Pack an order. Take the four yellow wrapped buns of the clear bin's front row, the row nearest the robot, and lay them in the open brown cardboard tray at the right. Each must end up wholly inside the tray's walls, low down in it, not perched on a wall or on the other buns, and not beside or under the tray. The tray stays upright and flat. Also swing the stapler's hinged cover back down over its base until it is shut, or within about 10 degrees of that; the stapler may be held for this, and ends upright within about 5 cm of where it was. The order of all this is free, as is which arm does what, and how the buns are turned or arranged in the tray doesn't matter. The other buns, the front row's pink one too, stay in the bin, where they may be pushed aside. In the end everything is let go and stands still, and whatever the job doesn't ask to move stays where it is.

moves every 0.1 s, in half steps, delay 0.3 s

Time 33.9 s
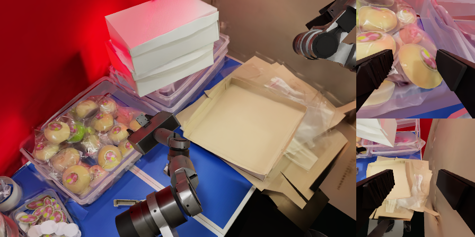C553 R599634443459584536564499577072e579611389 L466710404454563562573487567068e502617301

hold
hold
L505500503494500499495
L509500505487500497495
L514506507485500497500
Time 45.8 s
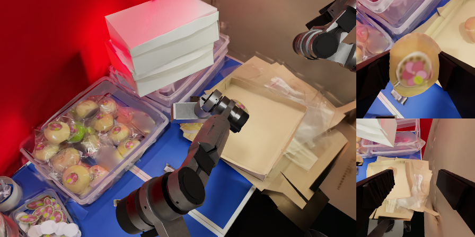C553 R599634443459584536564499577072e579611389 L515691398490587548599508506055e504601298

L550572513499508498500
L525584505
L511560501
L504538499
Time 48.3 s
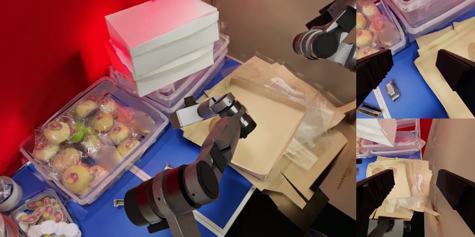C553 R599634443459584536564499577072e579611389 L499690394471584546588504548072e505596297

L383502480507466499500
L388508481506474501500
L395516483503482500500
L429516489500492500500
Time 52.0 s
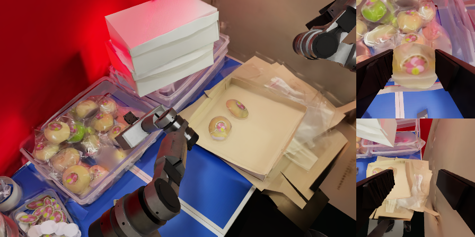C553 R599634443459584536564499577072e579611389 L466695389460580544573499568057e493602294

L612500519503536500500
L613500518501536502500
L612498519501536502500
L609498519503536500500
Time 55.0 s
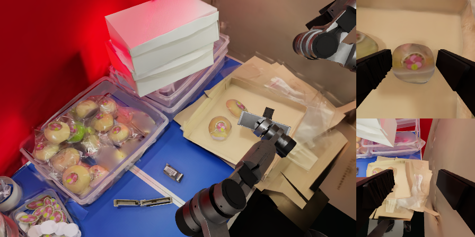C553 R599634443459584536564499577072e579611389 L571707405527577558591499459072e519620304

L494436492
L496462495
L499482498e489498496
L500496500e492506499
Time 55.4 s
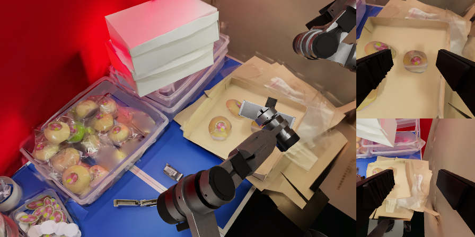C553 R599634443459584536564499577072e579611389 L569690402526577559591501459072e513608302

hold
hold
hold
hold
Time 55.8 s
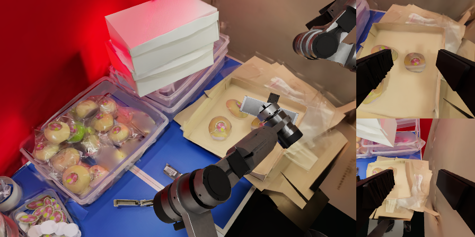C553 R599634443459584536564499577072e579611389 L569688402527577558591500458072e511606302

L490502500e497498500
L464506504499498506500e492494496
L429510505499498514500e486490496
L397514504497498518500e478486492
L368516500495496522500e473482489
L343516495495494525500e467478486
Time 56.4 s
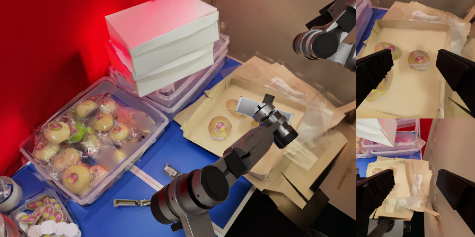C553 R599634443459584536564499577072e579611389 L562691402523578558591504459072e509605301

L322512486492494525500e465476482
L305510474489494527500e461474478
L298506462488492526500e460474476
L299500448485492523500e457472473
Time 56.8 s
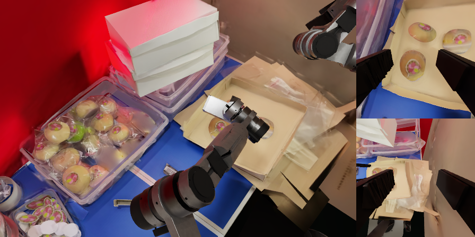C553 R599634443459584536564499577072e579611389 L529694400506584554590519461072e503601298

L297496434484492521500e456472469
L313494424486492517500e455474467
L322492413486492514500e456474466
L340492409485492510500e462478467
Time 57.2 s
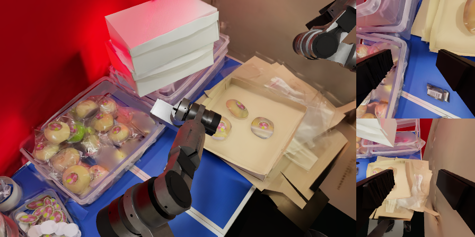C553 R599634443459584536564499577072e579611389 L485696389488589544587531461072e494596293

L358492407485492507500e463482468
L381494409488496505500e466484468
L397494416491496502500e469486469
L416496427492494499500e474490475
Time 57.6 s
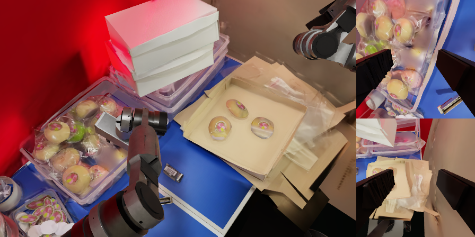C553 R599634443459584536564499577072e579611389 L451694370478592533586534462072e486591286

L439498442494496499500e481494480
L459498456496498501500e486494483
L474496475e491496489
L491500489e497500497
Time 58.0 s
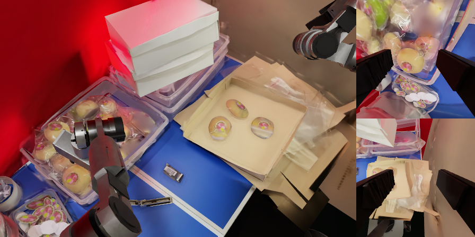C553 R599634443459584536564499577072e579611389 L432693354477594526587532462072e480589280

hold
hold
hold
hold
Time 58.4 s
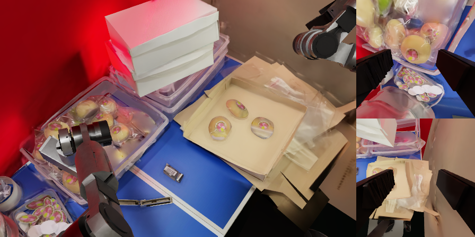C553 R599634443459584536564499577072e579611389 L429693351477594525587532462072e478588278

L498510504500504500500
L498520507500508500500
L495546512499512498500
L490568516499516498500
L487566516500510500500
L488562510
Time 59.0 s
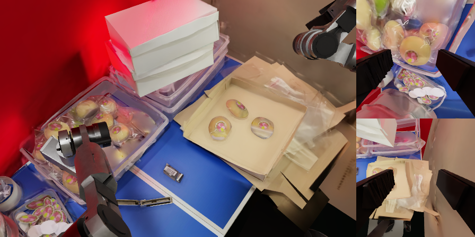C553 R599634443459584536564499577072e579611389 L428697353478594527584532457072e477593279

L489548506500500500495
L494536505500500500495
L498518504500500500492
L500506500499500498492
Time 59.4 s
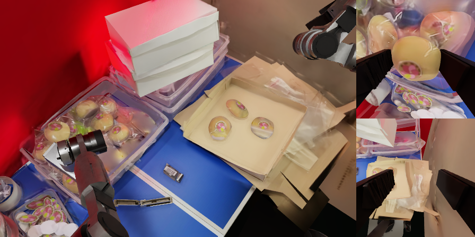C553 R599634443459584536564499577072e579611389 L425709355479594528582532453069e475604282

L500502500499500498492e492508494
L500502500500500500495e492504491
L502502499500500500495
L502502499500500500506
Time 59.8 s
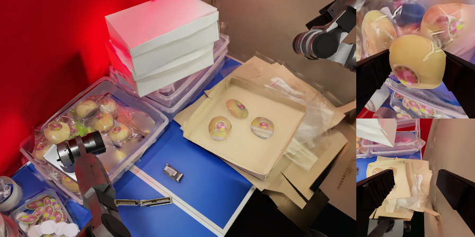C553 R599634443459584536564499577072e579611389 L424711356479594528582532453063e475608282

hold
hold
hold
L500486500
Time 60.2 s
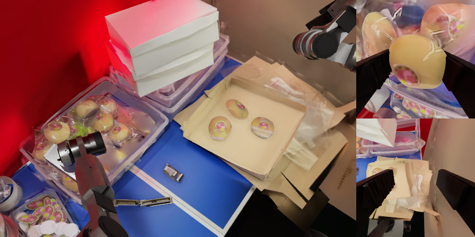C553 R599634443459584536564499577072e579611389 L424711357479594528582533453063e474609282

L500472500
L500440503
L500414503
L518412509503504500500
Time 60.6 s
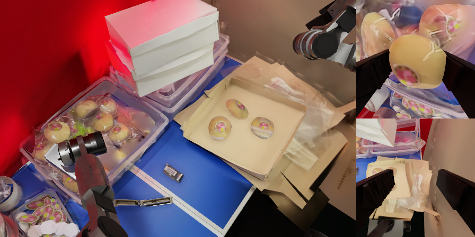C553 R599634443459584536564499577072e579611389 L425710356480594527582532453063e474607281

L537424513503508500500
L569452524503514500500
L596478532504520502500
L610490533503522503500
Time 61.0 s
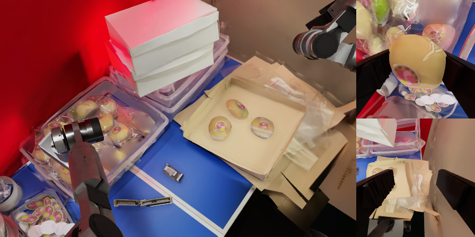C553 R599634443459584536564499577072e579611389 L429694356481594528581531451063e476595279

L618494533501524502500
L618496533500524500500
L619498531503524500500
L619498534503524500500
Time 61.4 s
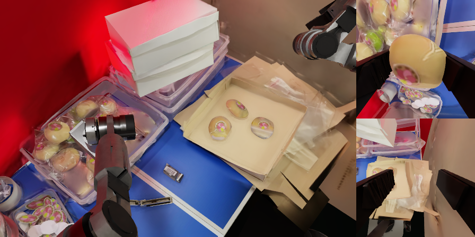C553 R599634443459584536564499577072e579611389 L452691363485594532572532439063e482586280

L620498533501524502500
L619498534501524502500
L618498533503524500500
L620500533503524500500
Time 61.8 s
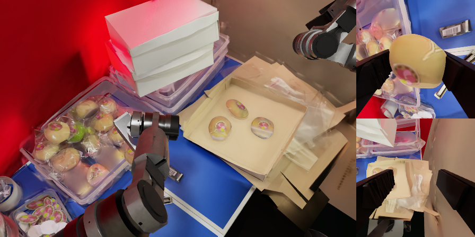C553 R599634443459584536564499577072e579611389 L478691370491593536561534428063e492581285

L620498533501524502500
L620498533503524500500
L622498534503524500500
L620500533501524502500
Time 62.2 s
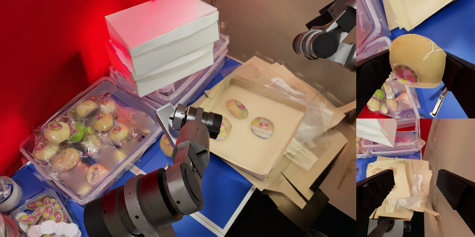C553 R599634443459584536564499577072e579611389 L504691377497593538546534418063e502581290

L620500533503524500500
L620500533503524500500
L621502530503524500500
L603526527502520499500
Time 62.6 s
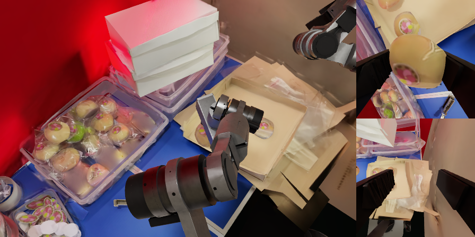C553 R599634443459584536564499577072e579611389 L530690384504592539531536412063e513584296

L584548524500516500500
L554570512500508500500
L529580504
L511558501
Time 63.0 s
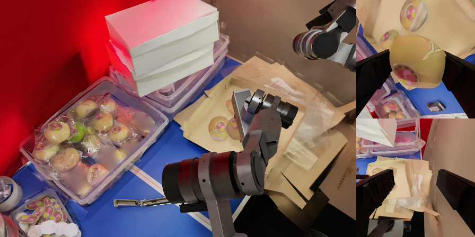C553 R599634443459584536564499577072e579611389 L551696390509592539518537409063e523593301

L503536500
L502518499500500500514e487518503
L501500502500502500509e484510500
hold
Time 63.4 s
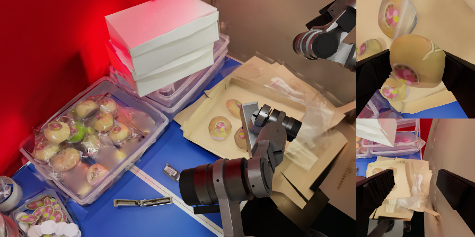C553 R599634443459584536564499577072e579611389 L556708390510592539517537409063e527602304

hold
hold
hold
L499486496
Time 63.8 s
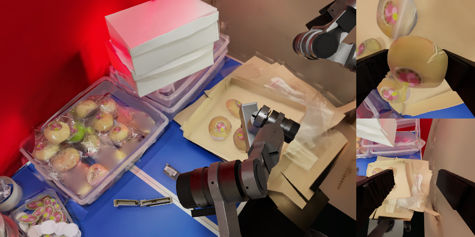C553 R599634443459584536564499577072e579611389 L556709390510592539516537408072e526603304

L500476490
L499448480
L497422474
L481418471
L470432470500498500500
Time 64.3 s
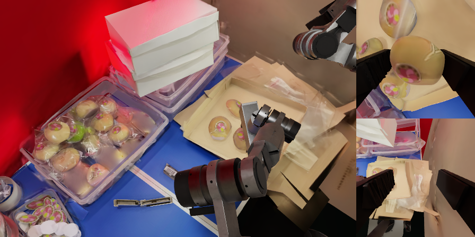C553 R599634443459584536564499577072e579611389 L555704388510592538516536408072e524597302

L437460464494498499495e433468472
L410486457489500499495e412490475
L395500452487498497492
L389504447487498497492
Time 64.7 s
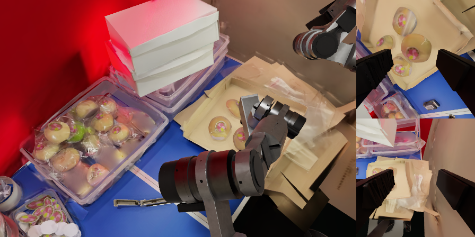C553 R599634443459584536564499577072e579611389 L548689381510592538517536408069e516585296

L386502447487498497492
L384502448487498497492
L386504447487498497492
L386504447487498497492
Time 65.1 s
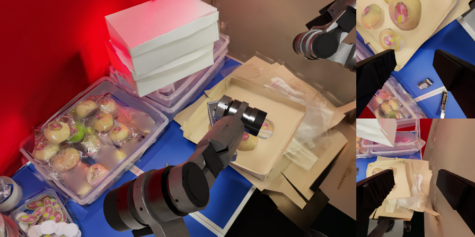C553 R599634443459584536564499577072e579611389 L524690370511595528517526405057e497585289

L386504447487498497492
L387504448487498497493
L386506447486498499500
L387506448487498497500
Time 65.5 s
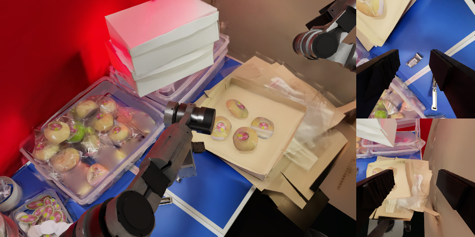C553 R599634443459584536564499577072e579611389 L500691357512598517517515403045e482588281

L387506448489498499500
L386506447489498499500
L399512453492498499500
L414518459
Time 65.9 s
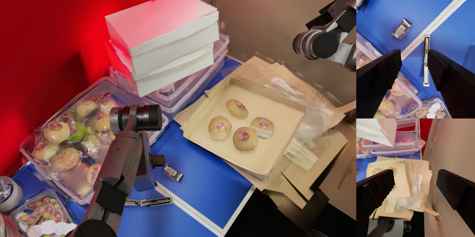C553 R599634443459584536564499577072e579611389 L475692345513599507518505402043e473593274

L443514475
L468512483
L485506494
L496502498
